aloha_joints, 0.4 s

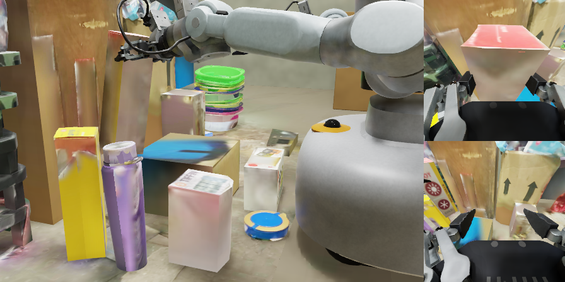R joints -97 72 31 129 13 -14 0, 419 -207 420, 95 16 -27, 17 -99 1, 92. L joints 58 -56 -13 -107 -25 21 6, 578 143 424, 86 -42 -30, -47 -87 -13, 75. Camera 53 1054 529, 32 -90 -29, -94 -33 0
[1.013, -0.969, -0.229, -1.870, -0.430, 0.360, 0.103, 0.81, -1.701, 1.263, 0.535, 2.250, 0.233, -0.236, 0.006, 1.00]

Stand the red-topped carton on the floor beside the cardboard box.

[1.071, -1.171, -0.217, -1.708, -0.377, 0.291, -0.139, 0.61, -1.701, 1.263, 0.535, 2.250, 0.233, -0.236, 0.006, 1.00]
